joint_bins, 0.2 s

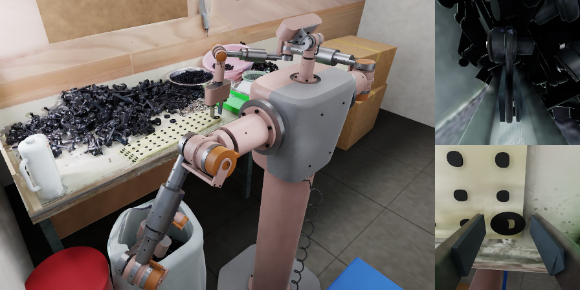R joints -4 88 10 -66 78 94 56, 512 -77 37, 9 2 -100, 11 -99 -1, 46. L joints -83 -52 147 -102 9 75 7, 320 476 -375, 25 30 -92, -91 -25 -33, 6. Camera -487 752 740, 63 -53 -56, -64 -77 0

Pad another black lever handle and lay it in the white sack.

128 128 128 128 128 128 128 149 129 128 128 128 130 127 127 69
